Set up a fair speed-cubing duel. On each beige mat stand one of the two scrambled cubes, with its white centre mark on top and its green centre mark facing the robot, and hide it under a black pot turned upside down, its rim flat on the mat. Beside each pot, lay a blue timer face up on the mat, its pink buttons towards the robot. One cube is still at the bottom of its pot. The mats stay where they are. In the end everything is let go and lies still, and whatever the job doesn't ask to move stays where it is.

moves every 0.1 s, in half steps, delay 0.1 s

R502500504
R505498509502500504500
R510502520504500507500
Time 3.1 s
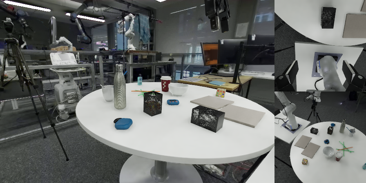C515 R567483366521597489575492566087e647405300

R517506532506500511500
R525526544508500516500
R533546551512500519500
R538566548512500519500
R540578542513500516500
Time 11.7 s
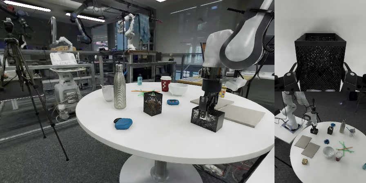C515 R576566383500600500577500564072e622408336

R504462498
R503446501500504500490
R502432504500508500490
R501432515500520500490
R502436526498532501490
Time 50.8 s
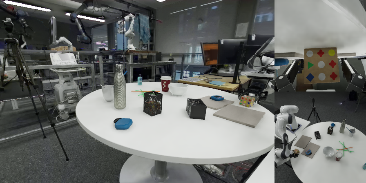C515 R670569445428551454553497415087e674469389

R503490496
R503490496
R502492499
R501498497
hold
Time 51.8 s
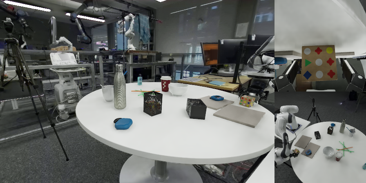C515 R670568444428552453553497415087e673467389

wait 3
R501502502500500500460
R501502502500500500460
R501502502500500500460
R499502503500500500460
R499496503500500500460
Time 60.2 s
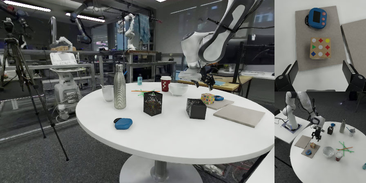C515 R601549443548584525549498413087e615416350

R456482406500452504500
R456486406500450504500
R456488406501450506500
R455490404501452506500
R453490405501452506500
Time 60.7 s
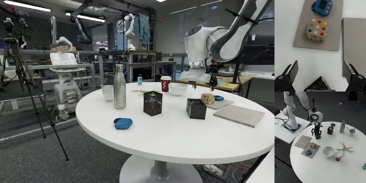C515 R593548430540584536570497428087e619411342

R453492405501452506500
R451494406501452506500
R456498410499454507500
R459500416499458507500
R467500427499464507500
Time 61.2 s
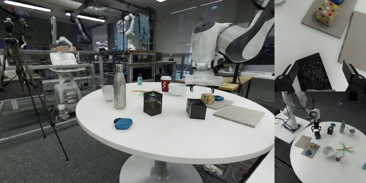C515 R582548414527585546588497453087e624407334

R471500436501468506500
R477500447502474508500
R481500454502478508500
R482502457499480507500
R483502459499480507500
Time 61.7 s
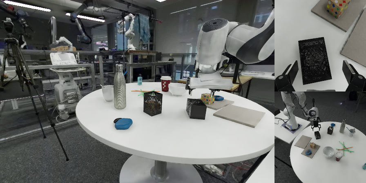C515 R577549407520585550594497467087e625406332

R483506459499482507500
R484506461499482507500
R489504465499486507500
R491506469499488507500
R492506471499488507500
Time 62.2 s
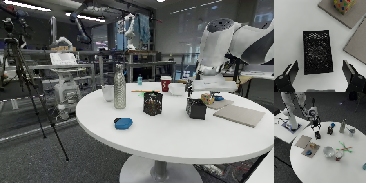C515 R575551403515585551597497476087e625406331

R489510470499488507500
R492508472498490505500
R492510472498492505500
R493512474498492505500
R494510476498492505500
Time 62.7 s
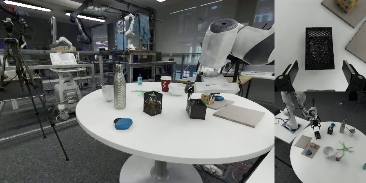C515 R573551401513584552598498480087e625406331

R496510479498494505500
R497510481498496505500
R497508481497496506500
R497510481497496506500
R497510481497496506500
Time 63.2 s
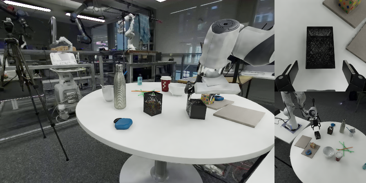C515 R573552401511584552598498481087e625406331

R502508486
R503504492
R504500498
hold
R502498504
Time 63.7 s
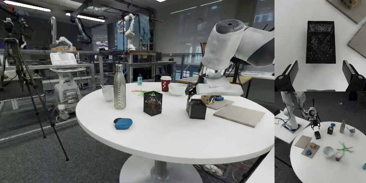C515 R573553398509585551598500483087e625406331

R502498504
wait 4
R501502502
R501506502
R501516506
R502528508
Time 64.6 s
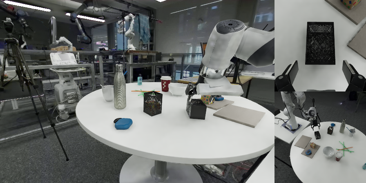C515 R573553399509585552599501483087e624406332

R500536509
R499542512
R496544513
R493544517
R491544518
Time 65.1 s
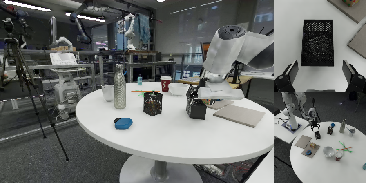C515 R575558399508585552599501483087e621408334

R491542518
R490534516
R489532514
R489528514
R489528514
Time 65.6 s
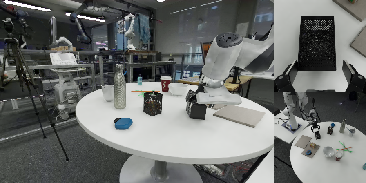C515 R575562401509585552598500483087e617410338

R490524512
R490524512
R490524512
R492520511
R491518509
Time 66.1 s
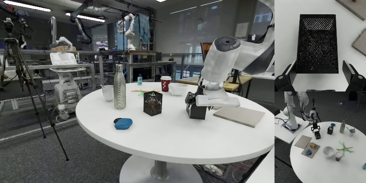C515 R575565402509585552598500483087e615411340

R491514509
R490512507
R490510507
R490510507
R492510506
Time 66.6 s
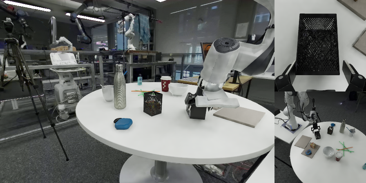C515 R575565402509585552598500482087e614412341

R493508504
R496506502
hold
hold
R499496498
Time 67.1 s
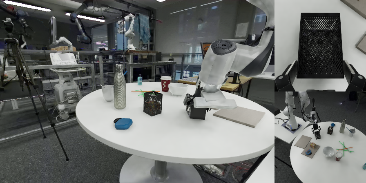C515 R574567403509585551598500482087e612413342

R499496498
R499496498
R499496498
R499496498
R499496498
R501496497
R501496497502500499460
R502494499502500499460
R502494499502500499460
R503494501502500499460
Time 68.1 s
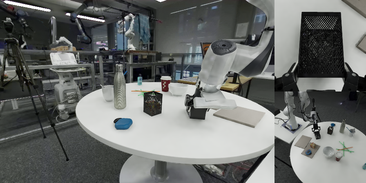C515 R573567403509585551599500483072e612413342

R504492500502502499460
R504488500502502499460
R504474500502502499460
R506462499
R508442498499502498490
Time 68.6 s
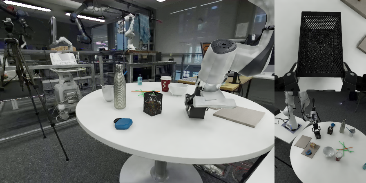C515 R572565403508585552598501482071e615412340

R512426498
R520410503493504499490
R530402509487506500490
R542402516476512506490
R552406523469516509490
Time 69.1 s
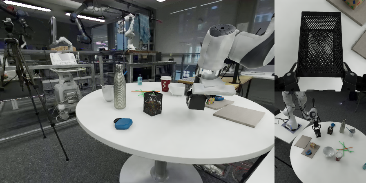C515 R572553404509587548598501479071e623408334

R556420525463518515490
R556432525458518519490
R554446526457518522490
R551454525457518522490
R545462526457518522490
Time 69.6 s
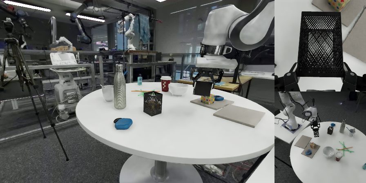C515 R583539411503597522593505463071e637404327

R537464528458518524490
R533468533459516526490
R531470538460516527490
R530472541461516529490
R528476546461516529490
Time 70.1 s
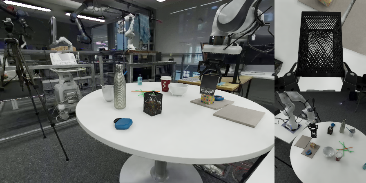C515 R592533416488599498586510449071e641404328

R528482551464516530490
R528486555465516529490
R532490558468516530490
R535492559468516530490
R536494560469516532490
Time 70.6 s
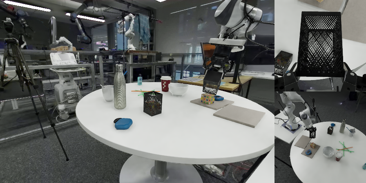C515 R598529421466592479576514437071e638406335

R535496563470516533490
R536498565472516533490
R537500567473514534490
R535502568475514535490
R535504568476514537490
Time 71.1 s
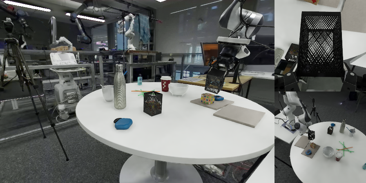C515 R605526427443576468565517426071e632411348

R537508567478514536490
R536510565479512538490
R532512562482510534490
R528512558483510533490
R523514553488508529490
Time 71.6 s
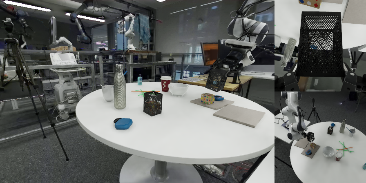C515 R612525435425557466553520417071e631420364

R519512549490506528490
R517512545490506525490
R518512543490506525490
R518514543492506524490
R517516538494504523490
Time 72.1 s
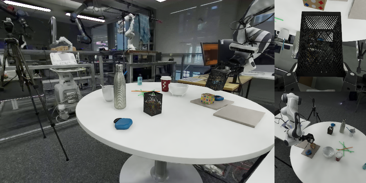C515 R616525440416542467545522413071e634428374

R513516534495502521490
R511518530496502518490
R508520529497502515490
R508520529497502515490
R508518528498502514490
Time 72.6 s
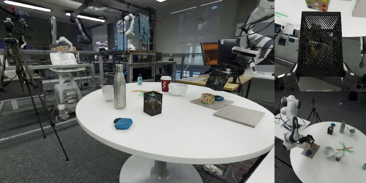C515 R619526443411533468540523412071e638434379

R507518526498502514490
R504516521498502510490
R500514518499500507490
R499510516
R497508515
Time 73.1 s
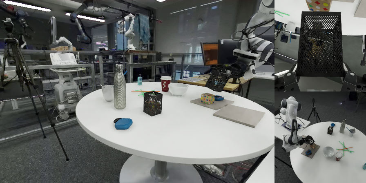C515 R620528444410529468539524411071e640437382

R497506515
R497508513
R499510512
R499508507
R500506504
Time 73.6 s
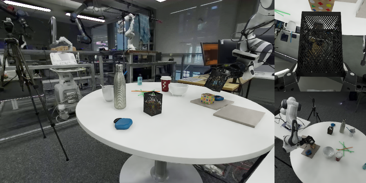C515 R620529446409528468539524411071e640439383

hold
hold
R500494500
R499496498
R501496497
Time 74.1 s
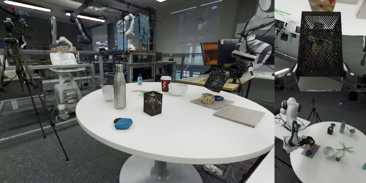C515 R620529446409528468539525411071e640440384

R501496497
R501496497
R501496497
R499496498
R498496496
R498496496501500502490
R495496496502498504490
R495506496
R496516497
R498528496
R499538498
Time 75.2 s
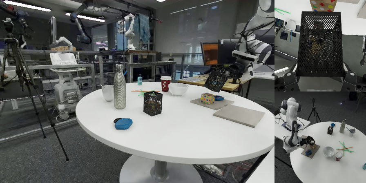C515 R619529446409526468539526412071e640440384

R497544499
R492548502
R486546507501500497490
R478542514501500493490
R475540517499502485490
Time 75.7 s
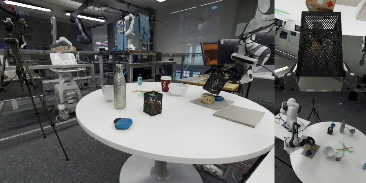C515 R618533445409526467539526412071e640442385

R473542518494502476490
R471542517492502471490
R470540516490502467490
R474536511489500465490
R478532509488500463490
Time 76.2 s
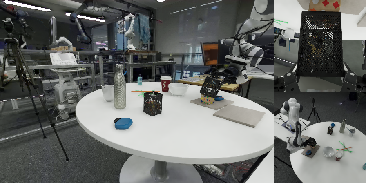C515 R612539448413535466541518411071e636442385

R485532506489500465490
R491534505492498468490
R496536502493498470490
R500536500492498472490
R504532498495500478490
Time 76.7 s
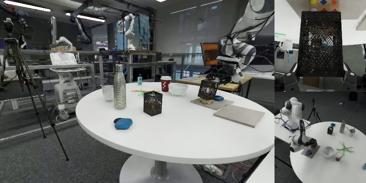C515 R609543449419546464543507410071e631441384

R506530499495500482490
R508532498496500484490
R510534497496498484490
R507532496497498486490
R507534496498498488490
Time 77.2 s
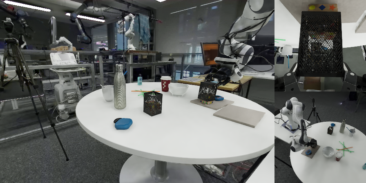C515 R609545449420549464543504410071e629441384

R507536496496498488490
R509534495497498490490
R507532496497498490490
R508528498497498490490
R506524499499498489490
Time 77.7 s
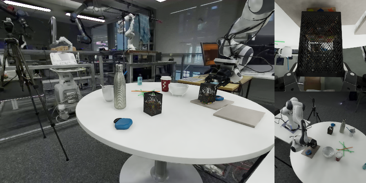C515 R609547449421549464543503410071e629442384

R506522499500498491490
R506522499500498491490
R505520497498498492490
R504514498499498494490
R502508499
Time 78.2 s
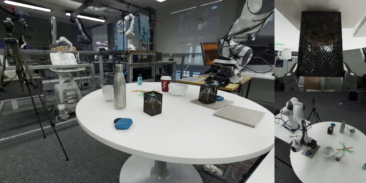C515 R609549449423551463544502410071e628442385

hold
R504498503
R504498503
hold
hold
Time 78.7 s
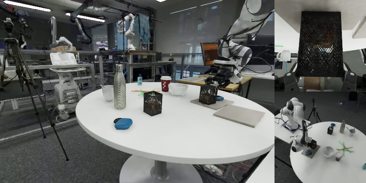C515 R610550449423552463544501410071e628443385

hold
hold
R498498501498500501516
R500498500498500501516
R503496501498500501516
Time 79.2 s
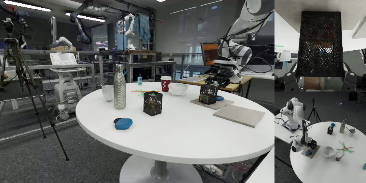C515 R610550449423553463544501410076e628443385

R503492501498500501511
R511480503
R516468505
R524448508
R530432509
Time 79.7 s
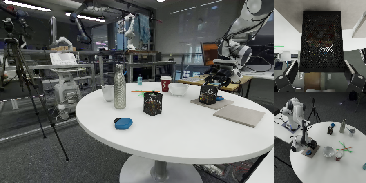C515 R611548450424553463544500410087e629442384

R523426506502502499500
R513422500504504498500
R483432484506506490500
R457442468508508485500
R431458453512512476500
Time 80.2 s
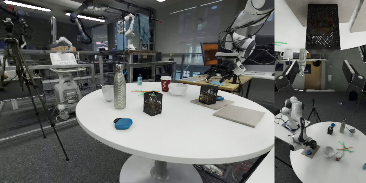C515 R614537453426557465543500410087e629436379

R412470438515514472500
R404476428514514470500
R405478421513516473500
R410480418512516476500
R417484417512518476500
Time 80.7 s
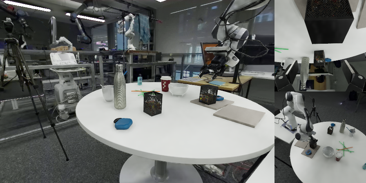C515 R597534447438574475537500407087e621422364

R421486417510516477500
R422486419510516479500
R422486419508516480500
R421490421507516483500
R422492423507514483500
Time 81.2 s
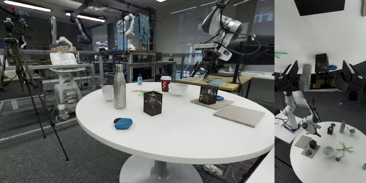C515 R583533439449584484530500405087e621413349

R422494423505514484500
R423494425504514487500
R424496427503514489500
R426496430504514491500
R428498431503514492500
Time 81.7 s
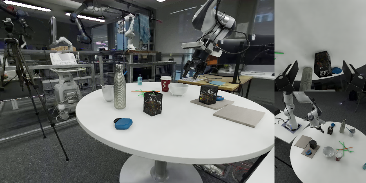C515 R565533429458591491521501402087e622409340

R428500431501514493500
R428502431500514496500
R429502433499512498500
R430504435500512500500
R431504436499512503500
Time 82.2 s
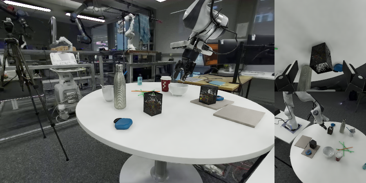C515 R548533420461592495514500401087e620409336

R429506437500514504500
R428508438499514507500
R426512439498516510500
R427516441497516513500
R429520445497516513500
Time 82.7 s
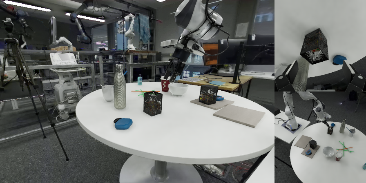C515 R532533410457590498507501400087e616409334

R428524447498514514500
R427524450499514516500
R423524452500514518500
R421524455501512520500
R420526458502512521500
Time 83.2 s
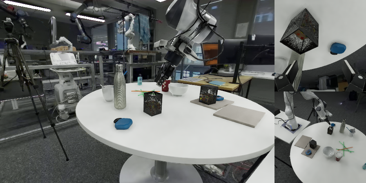C515 R517535400448585501498499400087e611411332

R419528461503512523500
R420530463503512523500
R421532464505510522500
R422534466506510524500
R420536467507512526500
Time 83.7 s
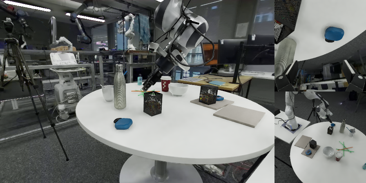C515 R501538391434575504491498400087e602415332

R425540469507512523500
R428544470509512522500
R437544474507508519500
R446542478506508517500
R460536489506506512500
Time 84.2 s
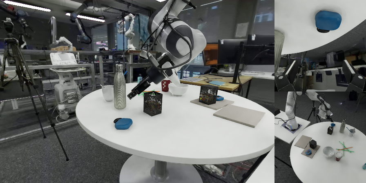C515 R487543384424564511485498401087e594420332

R470532495506506511500
R479530498506504508500
R482528496506504508500
R487532496505504506500
R488532495505504506500
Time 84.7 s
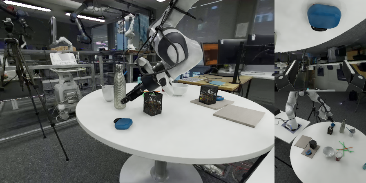C515 R482547383420559513482498402087e589424331

R494528497504504503500
R496526497
R497524499504502503500
R497524499504502503500
R500522500
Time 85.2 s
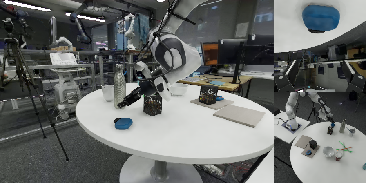C515 R480550382419557514482498402087e586427331

R503524501
R502522499505504502500e483512484
R503518501505504502500e486510482
R504516500
R506514499
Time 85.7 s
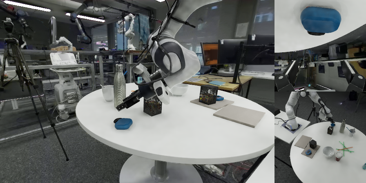C515 R479552382419556515481498402087e584428330

R507510501
R508508503
R508508503
R506506499
R505504497
